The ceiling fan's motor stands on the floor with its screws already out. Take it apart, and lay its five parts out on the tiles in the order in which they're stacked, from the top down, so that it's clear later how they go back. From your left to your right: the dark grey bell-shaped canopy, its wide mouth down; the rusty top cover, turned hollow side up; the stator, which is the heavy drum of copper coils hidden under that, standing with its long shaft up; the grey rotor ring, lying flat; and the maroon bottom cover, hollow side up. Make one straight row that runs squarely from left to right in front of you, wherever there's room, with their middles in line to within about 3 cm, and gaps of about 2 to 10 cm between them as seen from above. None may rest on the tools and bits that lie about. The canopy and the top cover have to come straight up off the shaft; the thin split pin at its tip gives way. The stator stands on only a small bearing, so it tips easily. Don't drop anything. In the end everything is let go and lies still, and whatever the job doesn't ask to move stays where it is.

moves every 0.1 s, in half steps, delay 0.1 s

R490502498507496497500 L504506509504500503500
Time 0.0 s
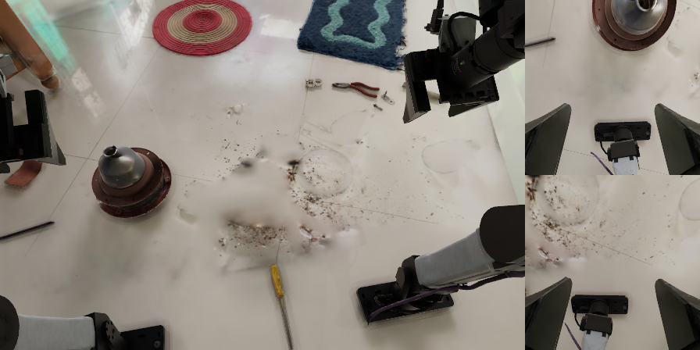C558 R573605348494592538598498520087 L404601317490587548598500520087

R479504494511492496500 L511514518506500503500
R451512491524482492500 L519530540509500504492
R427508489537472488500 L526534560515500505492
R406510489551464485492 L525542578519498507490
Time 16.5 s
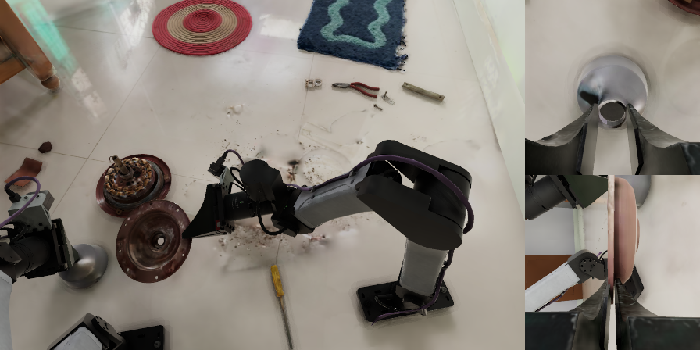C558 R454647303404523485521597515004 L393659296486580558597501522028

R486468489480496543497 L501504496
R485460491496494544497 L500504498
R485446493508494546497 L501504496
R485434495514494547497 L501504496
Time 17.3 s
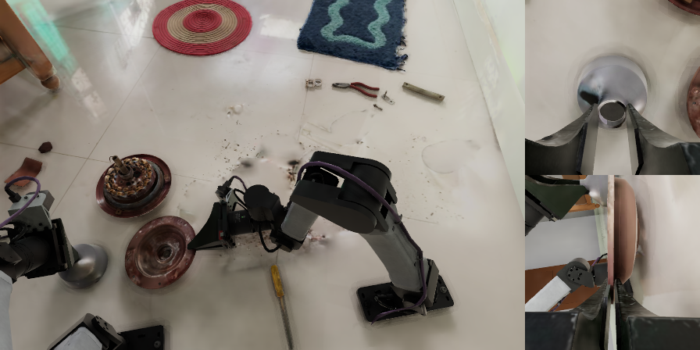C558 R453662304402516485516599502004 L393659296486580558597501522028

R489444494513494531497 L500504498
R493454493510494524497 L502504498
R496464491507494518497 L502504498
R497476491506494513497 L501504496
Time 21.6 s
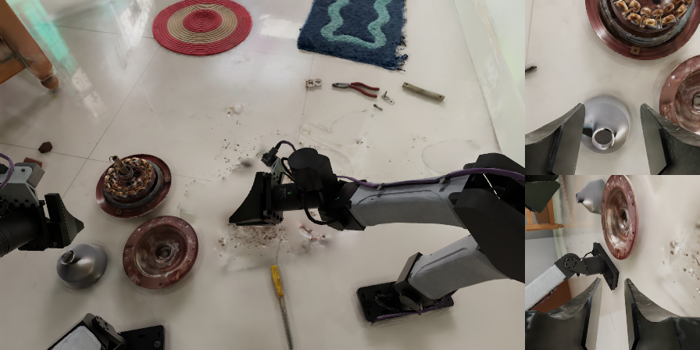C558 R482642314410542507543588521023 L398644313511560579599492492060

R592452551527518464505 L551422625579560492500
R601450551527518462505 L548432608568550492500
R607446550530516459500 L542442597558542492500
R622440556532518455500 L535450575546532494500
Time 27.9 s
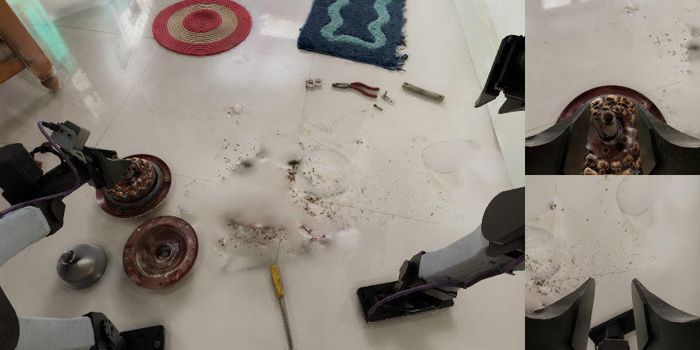C558 R604602354518587546594500465038 L416640349545518587589498454046

R505486493503504494500 L492524501494494499500
R505486493503504494500 L496518499494496499500
R505486493505504495500 L498514498
R505486493503504494500 L498514498
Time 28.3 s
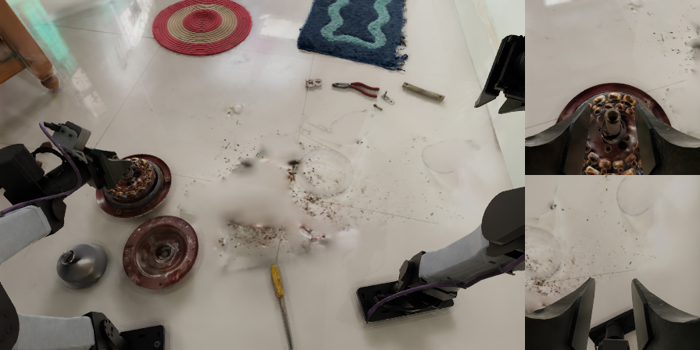C558 R604602354518587546594500465038 L415641350544520588590498456046

R505486493503504494500 L498514498
R505486493505504495500 L498514498
R505486493505504495500 L498514498
R505486493503504494500 L498514498
R505486493503504494500 L498512498
R505486493505504495500 L500510498
R505486493505504495500 L501508496
R505486493503504494500 L501506496
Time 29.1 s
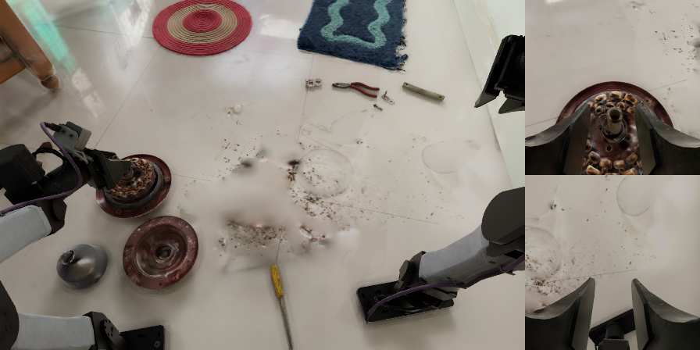C558 R604602354518587546594500465038 L415642350543520588590497456046

R505486493503504494500 L501508496
R505486493505504495500 L503508496
R505486493505504495500 L501506496
R505486493503504494500 L501508496
R505486493503504494500 L503508496
R505486493505504495500 L503506496
R505486493505504495500 L501506496
R505486493503504494500 L501506496
R505486493503504494500 L503506496498500500460
R505486493505504495500 L503506496498500500460
R505486493505504495500 L501506496498500500473
R505486493503504494500 L499508496498498500488
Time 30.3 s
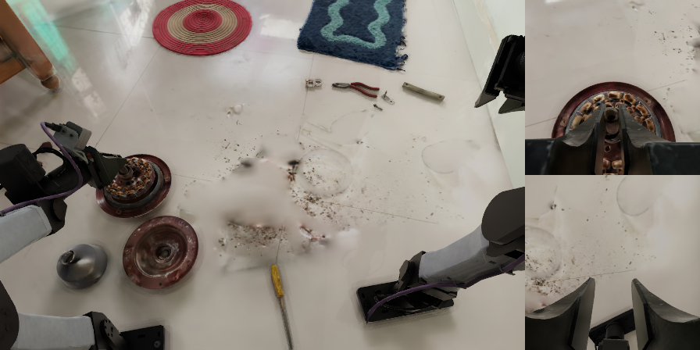C558 R604602354518587546594500465038 L415642350544520588590497456014

R505486493503504494500 L499508496498498500488
R505486493503504494500 L499506496498498500488
R505486493505504495500 L499476506511502506490
R505486493505504495500 L498446514525504511490
R505486493505504495500 L496416520536506515490
R505486493505504495500 L497386526549508521490
R505486493505504495500 L499356528560510527490
R505486493505504495500 L498326532574514532490
R505486493505504495500 L501302529575514534490
R503486494505502495500 L504276523579514535490
R501486494505502497500 L505252519579512535490
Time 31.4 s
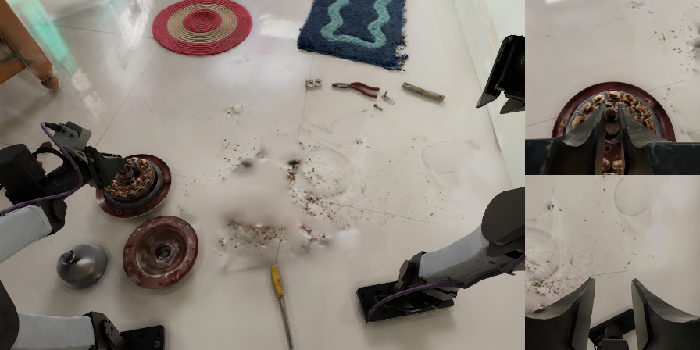C558 R605602353519587546593498464038 L415642350544520588590497456014

R500490498 L507226516579514535490
R500492500 L510196512581514535490
R500494500 L513174508583516537490
R500494500 L525184498583518537490
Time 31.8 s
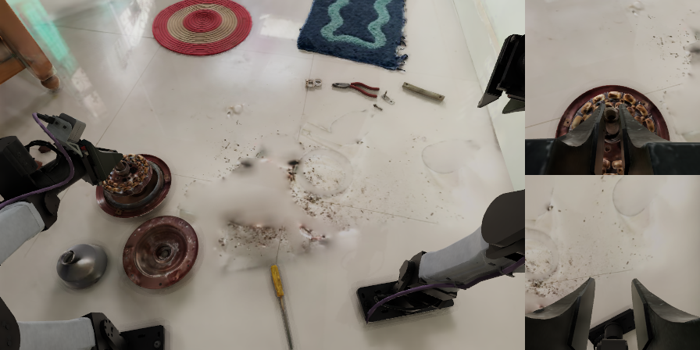C558 R605601353520586546593498464038 L415632350543520588590498457014

R500494500 L537206486579522535490
R500494500 L558250472573530533490
R500494500 L574288460568536530490
R500494500 L597322448564546528490
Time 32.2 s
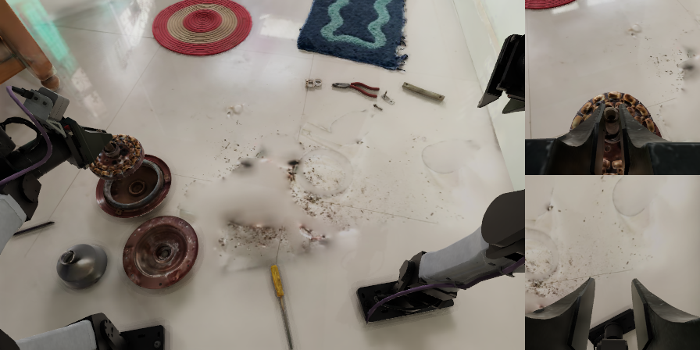C558 R605601353520586546593498464038 L418620349545518587589501454014

R500494500 L615338437565554524490
R500494500 L633338426569560523490
R502496502 L643342416569564521490
L648344413570566517490
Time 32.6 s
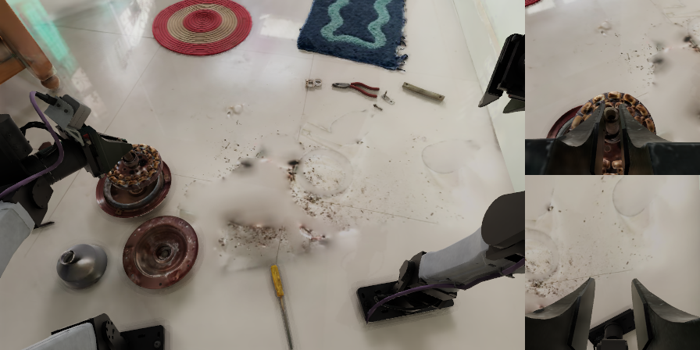C558 R605601353520586547593498464038 L433621341559520578580499440014

L644346412571568513490
L639348415572564507490
L633350418571562503490
L628346421574558497490
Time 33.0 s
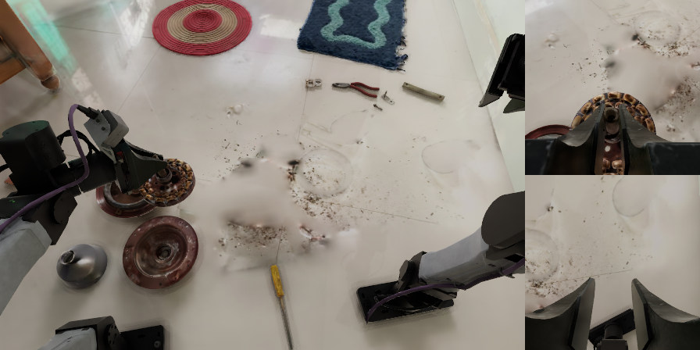C558 R605601353520586547593498464038 L454621330577520561562499422014

L626338423576556493490
L625342429573554489490
L623344437572552482490
L611344449571546478490
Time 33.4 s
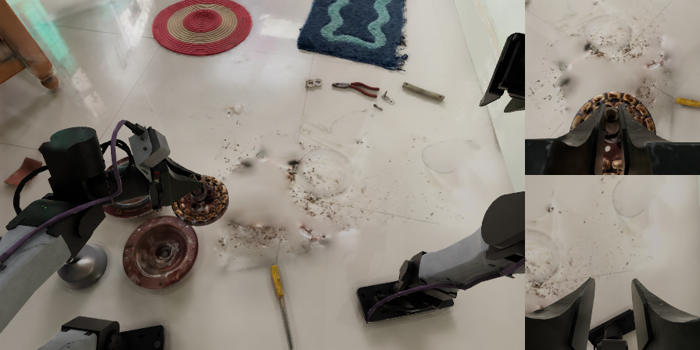C558 R605600353521586547593498464038 L474622319589521540541498409014

L598344461570540474490
L579356478570534472490
L567368490568528470490
L549386501569520468490
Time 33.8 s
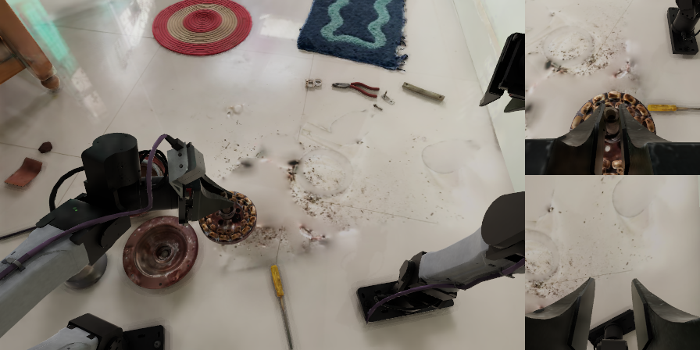C558 R605600353521586547593498464038 L486624311595521525526497403014

L537400509569516466490
L528408513569514466490
L525410521569514466490
L526396523571514464490
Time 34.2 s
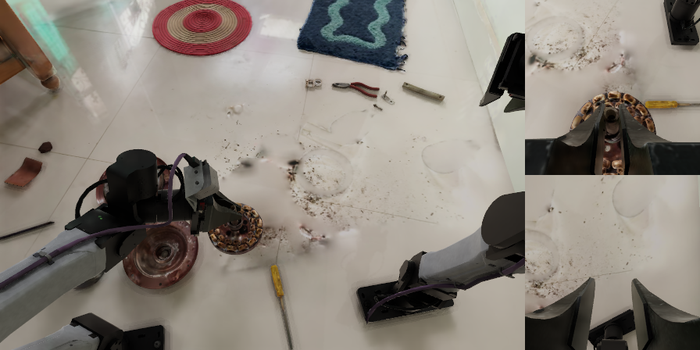C558 R605600353521586547593498464038 L488637309594524523525494403014

L528380525574514462490
L530370526576516461490
L530366526576516461490
L530364526574516460490
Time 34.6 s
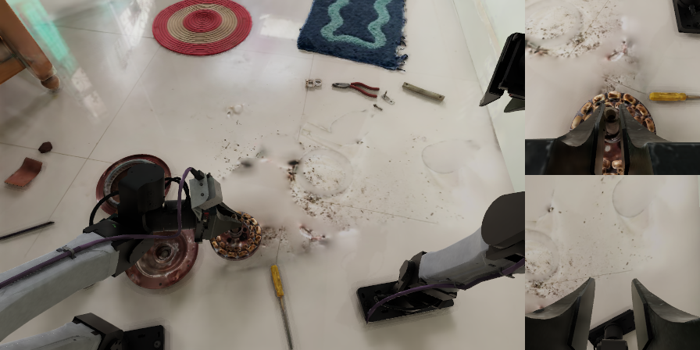C558 R605600353521586547593498464038 L488645310594523524526495404014

L530364524572516462490
L527368521565516465490
L523380518556514469490
L517418509538510478490
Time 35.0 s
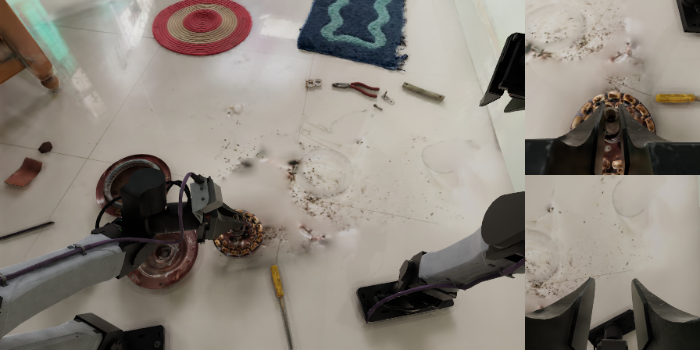C558 R605600353521586547593498464038 L488646311595520525526498404014

L511454504523508488490
L503476496509504496490
L496500487496502501490
L497498491
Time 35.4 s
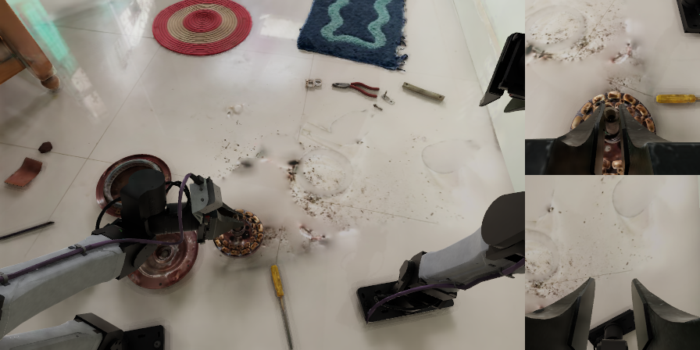C558 R605600353521586547593498464038 L488646311595520525526498404014

L501496496
L501496496
L501496496
L501496496
L500496498
L500496498
L501496496
L501496496
L501496496
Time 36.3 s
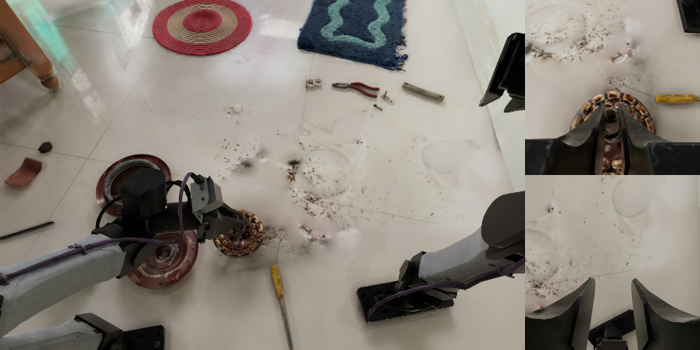C558 R605600353521586547593498464038 L488646311595521525526498404014

L501496496
L501496496
L501496496
L501496496
L501496496
L501496496500502498538
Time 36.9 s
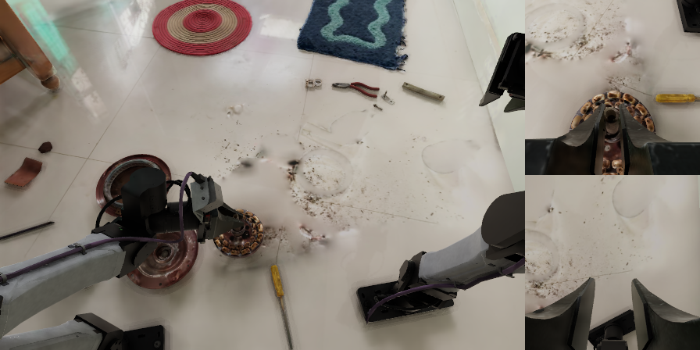C558 R605600353521586547593498464038 L488646311594521525526497404014

L501496496500502498538
L500496498502502498530
L500496500
L500494500
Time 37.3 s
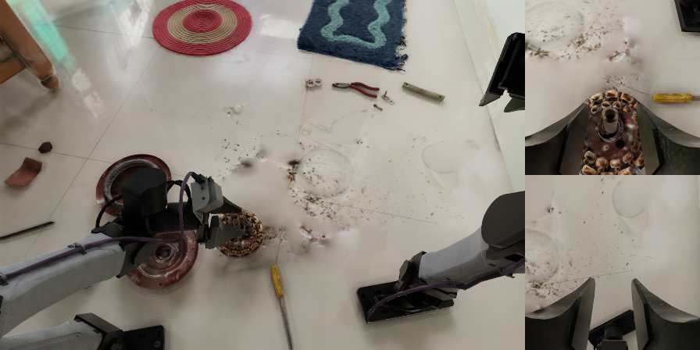C558 R605600353521586547593498464038 L488646310595522524525496403050

L500494502
L500494502
L500494502
L500494502
L491472503509500497500
L483452503513500496500
L465428500513500496500
L452418495513500498500
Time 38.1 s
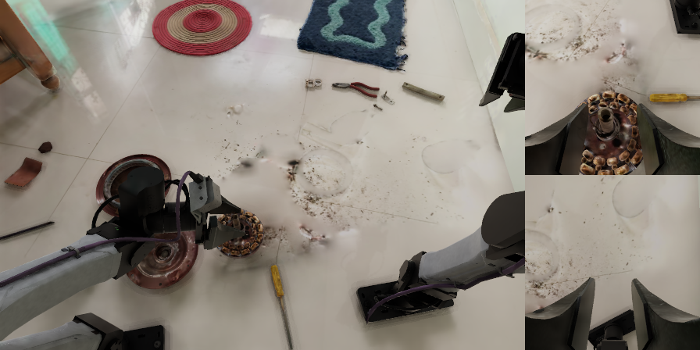C558 R605600353521586547593498464038 L487641310595520524525498403050

L437434501503488505500
L430458504494480511500
L415496521476454518500
L402522537463432524500
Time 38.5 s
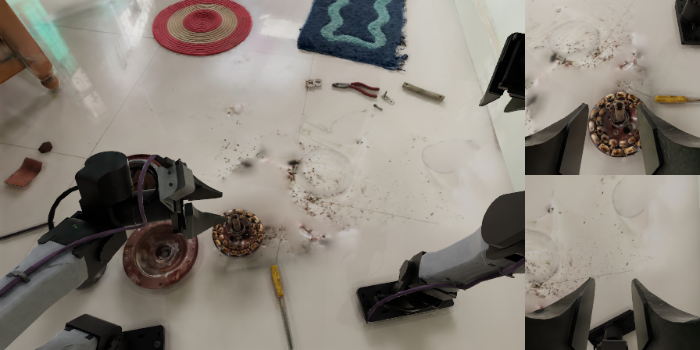C558 R605600353521586547593498463038 L477628311592520533534500406050

L384540558456408531495
L369544572451392534495
L357554582446384539494
L349562583444380541500
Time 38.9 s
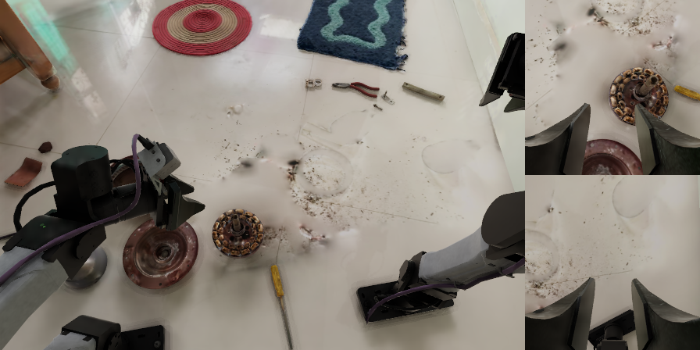C558 R605600353521586547593498463038 L462631320567542562571490430045

L345564582446378541500
L340562575448378541500
L357552570465400536500
L375546571481418529500
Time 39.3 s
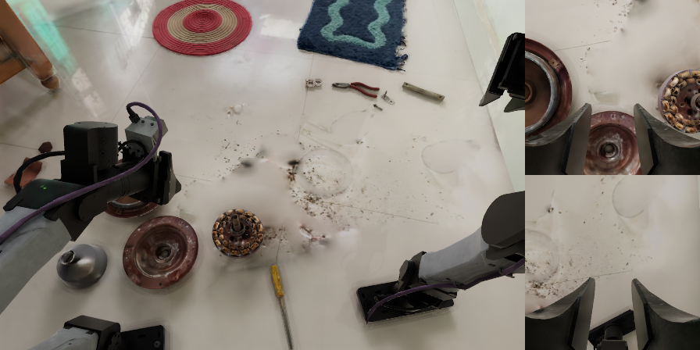C558 R605600353521586547593498463038 L445638332522568570597492477044

L402568558488446522500
L424584549491466517500
L447564547498480512500
L463544548507488507500
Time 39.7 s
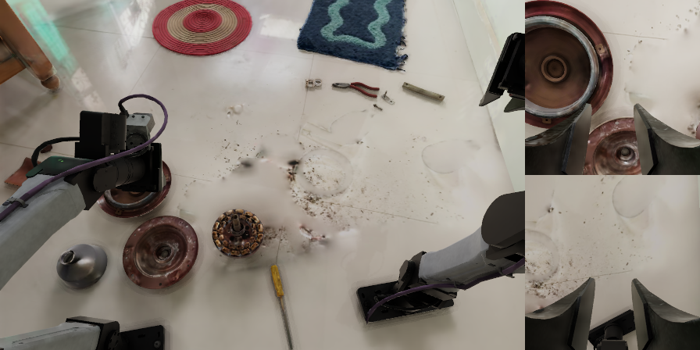C558 R605600353521586547593498463038 L435649338503577564600498497044

L473524538511490508500
L476516530511492506500
L478516520507494507500
L477518516505494507500
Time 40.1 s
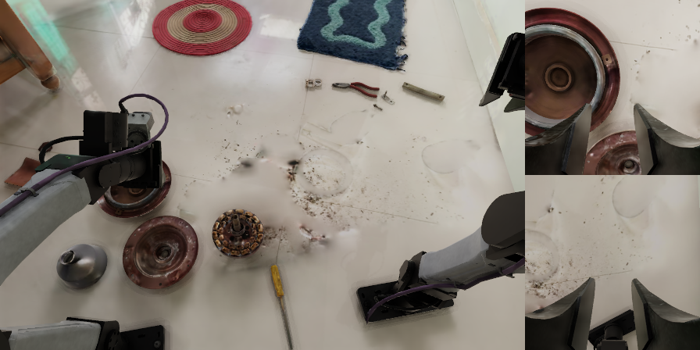C558 R605600353521586547593498463038 L434649341503575566600498498044

L477520514503494507500
L477520514503492507500
L479520515503494507500
L479520515505494507500
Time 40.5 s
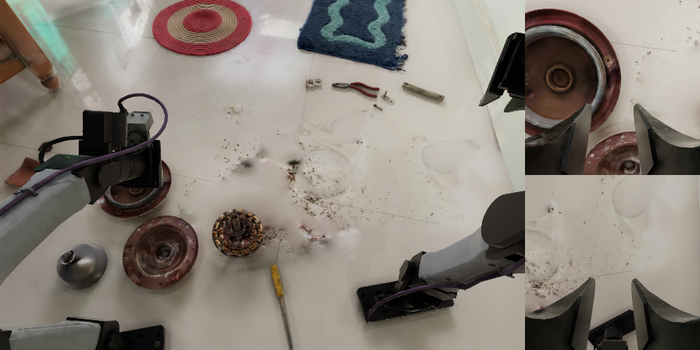C558 R605600353521586547593498463038 L434649341503575566600498498044

L479518515505494507500
L479518513505494507500
L479518513503494507500
L479520513503494507500
L479518513503494507500
L479520513503494507500
L479518513503494507500
L479518513503494507500
L477528516504492509500
L474538522504492509500
L466552529504490511500
L461562534504488511500
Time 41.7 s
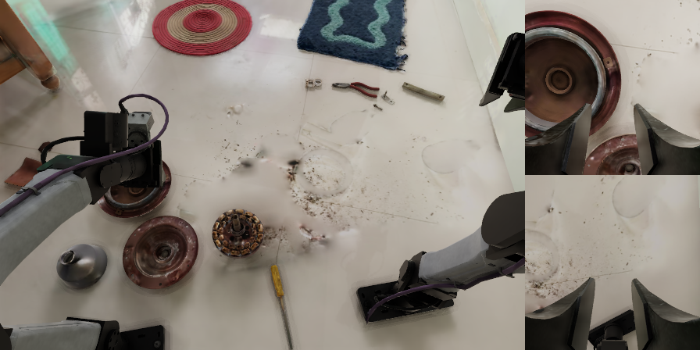C558 R605600353521586547593498463038 L434651342502575566600498498044

L459564535506488513495
L461562538510488514495
L464554532510490512493
L466548529510490512500
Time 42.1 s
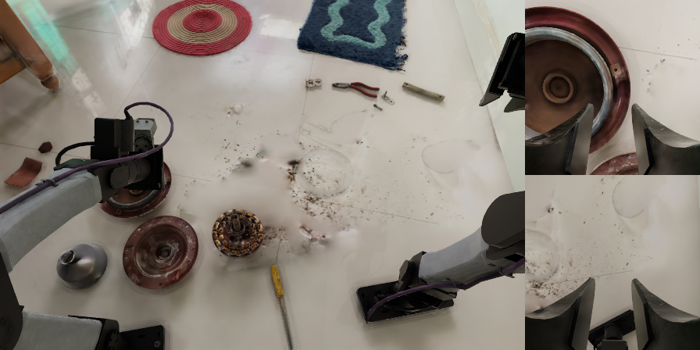C558 R605600353521586547593498463038 L432660345499576565600500501038

L475540524509494508494
L482536519507496507500
L489532514505498505495
L494530511504500503500
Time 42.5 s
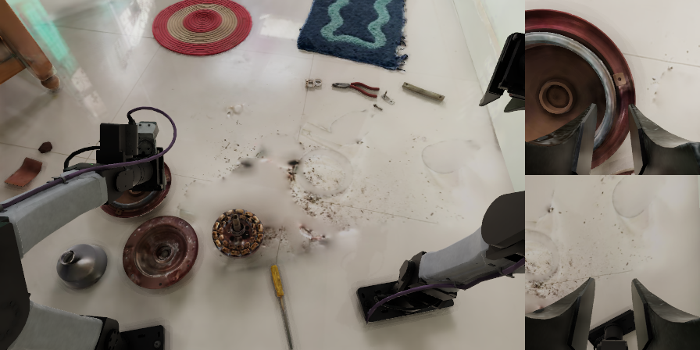C558 R605600353521586547593498463038 L431663347499575566600500502032

L492528509
L491526506
L491524504
L491524504
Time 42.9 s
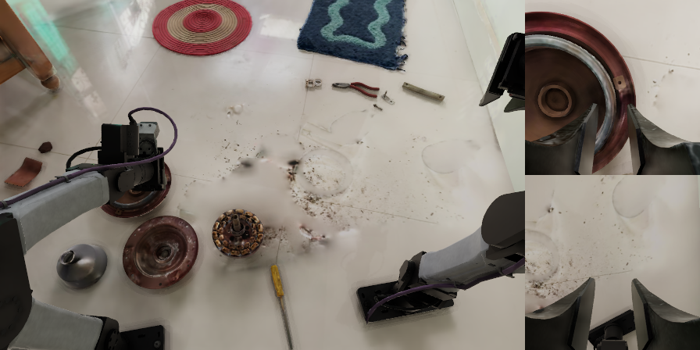C558 R605600353521586547593498463038 L431664347499574567600500502030

L489524504
L489524504
L489524504
L491524504
L491524504
L491520504
L491512506
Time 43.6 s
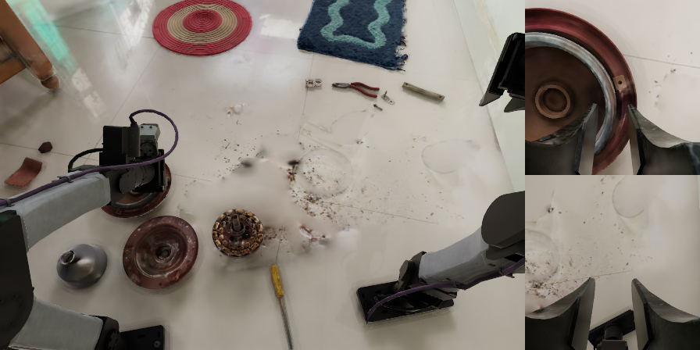C558 R605600353521586547593498463038 L431665347499575566600500502030

L491510506
L491510504
L491512504
L491512504
L491510504
L491510504
L491510504
L491510504
L491510504
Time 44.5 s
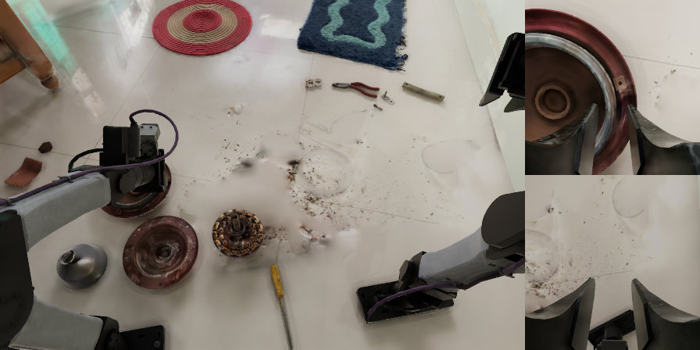C558 R605600353521586547593498463038 L431665347499575567600500502030

L491510504
L491506504
L493504503
L494504501
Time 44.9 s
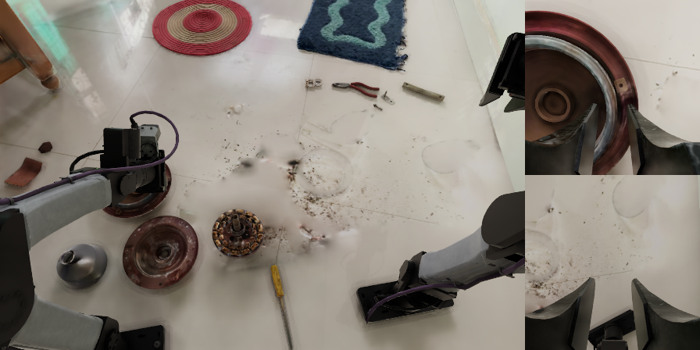C558 R605600353521586547593498463038 L431666348499574568600501501030

L494504501
L494504499
L494504499
L494504499
L494504499
L494504499
L496504499
L496504499
L496504497
L496504497
L496504497
L496506497500498502493
L496508497500498502493
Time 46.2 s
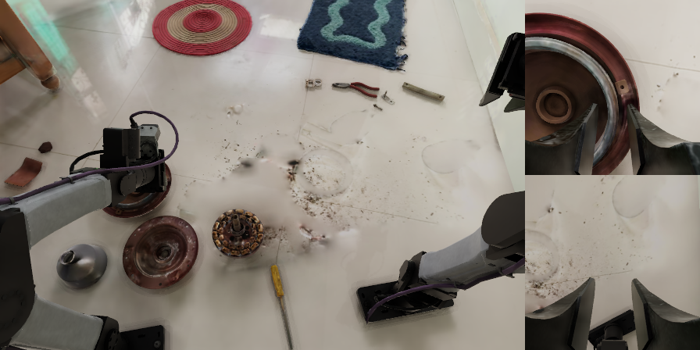C558 R605600353521586547593498463038 L431666348499573568600501501028

L496508497498498502473
L496506497498498502477
L496504497498498502490
L499504496498498500491
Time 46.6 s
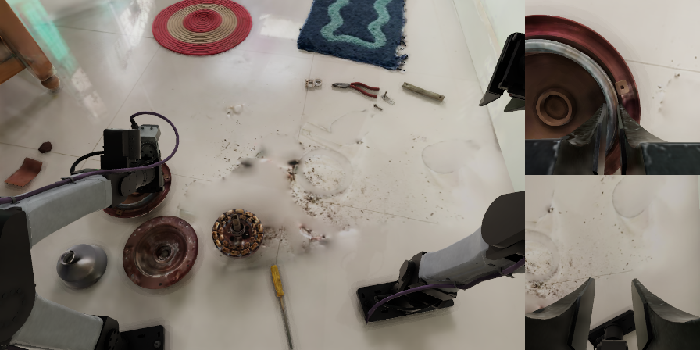C558 R605600353521586547593498463038 L431667348499573569600501501011

L497504495498498500491
L499504496498498500491
L496486511506498503491
L491468527515498505491
L492432531520498504491
L493394537524498502491
L494364533524498504491
L494334531524498502491
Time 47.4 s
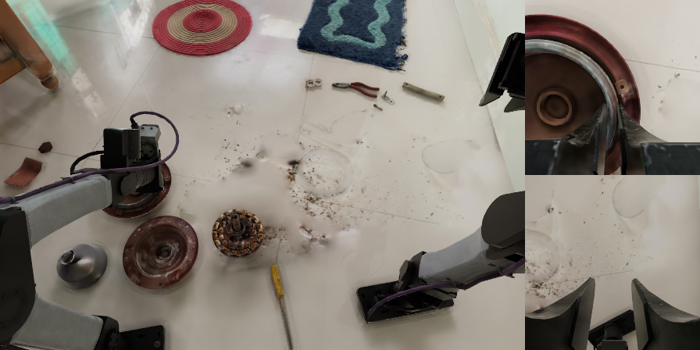C558 R605600353521586547593498463038 L431665348498574567600501501011

L509322528528500503491
L523330520526504503491
L562374507518510501491
L594412497512516500491
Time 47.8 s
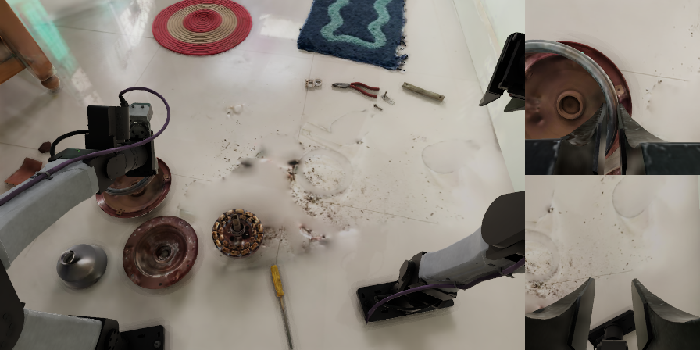C558 R605600353521586547593498463038 L433649351500570572600501499011

L638444492508524499491
L658458494508528499491
L664452503512526500491
L667450510514526499491
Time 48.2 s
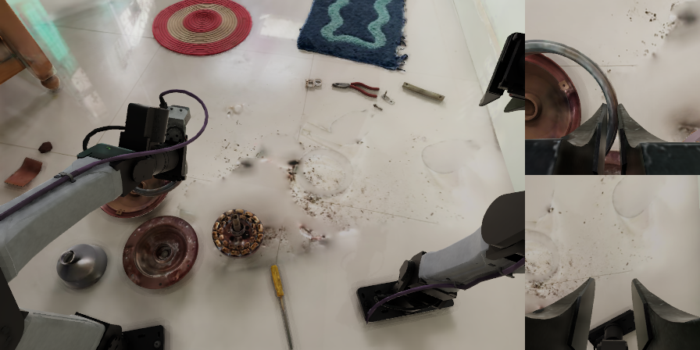C558 R605600353521586547593498463038 L458650345514573567598500479011

L667444510517524497491
L667440510517524497491
L666438505517526495491
L665440499517528495491
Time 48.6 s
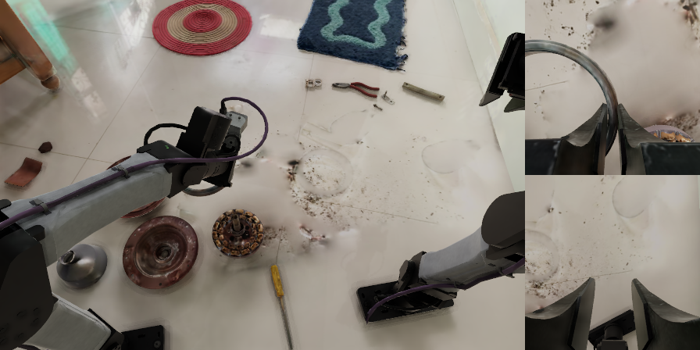C558 R605600353521586547593498463038 L486650343527573562592500460011

L656444477517532495491
L653448460515536495491
L645448439515540495491
L643446426516544493491
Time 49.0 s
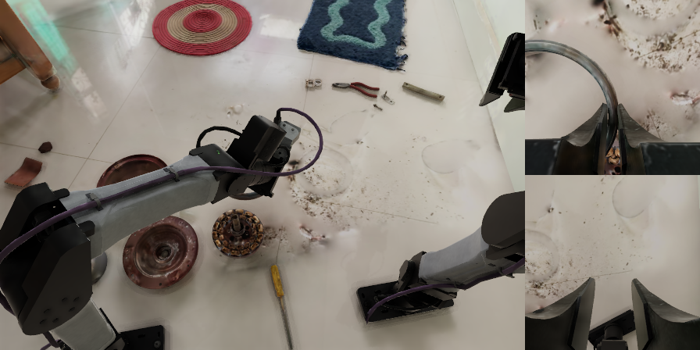C558 R605600353521586547593498463038 L510650334540573556581500442011

L637446407516548491491
L635448392515550486491
L628446389515550484491
L625442392515548482491
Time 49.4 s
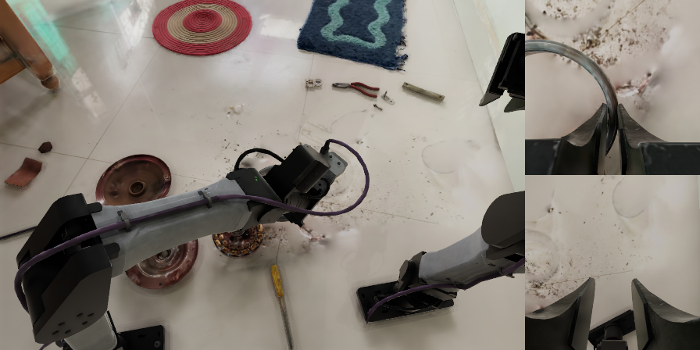C558 R605600353521586547593498463038 L527652315552574544564501423011

L597466422513538484491
L575490446513528486491
L554508481513516486491
L541524499513508484491
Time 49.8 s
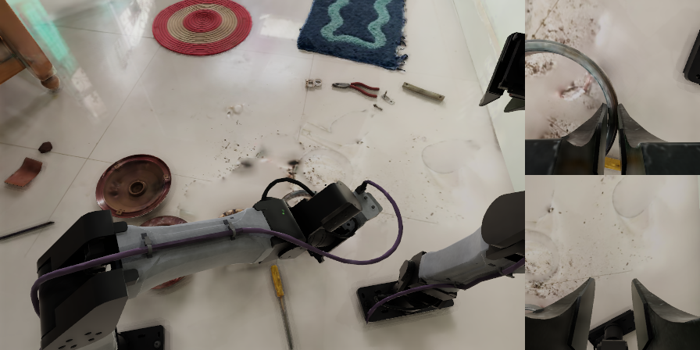C558 R605600353521586547593498463038 L536657301558574533550500413011

L533526510513504486491
L534516512513504484491
L542498518514502480491
L545488520514502478491
